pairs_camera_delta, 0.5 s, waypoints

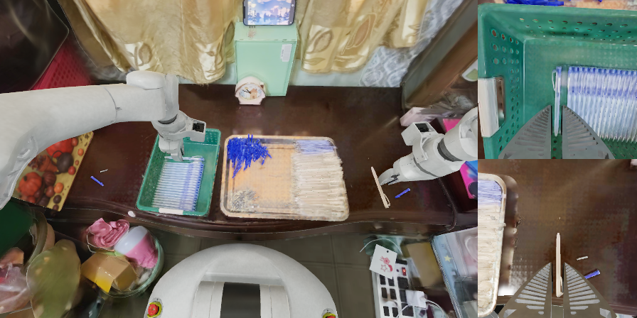R 453 68 715, 2 37 93, 100 -7 1, 18. L -201 -10 801, -8 42 90, -4 91 -42, 17. Camera 722, -2 -46 -89

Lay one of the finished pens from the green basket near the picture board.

R: position x=+0 y=+0 z=+0 grip=+1 | L: position x=+3 y=+1 z=+4 rotation rx=+0.1 ry=+0.2 rz=+0.4 grip=+1
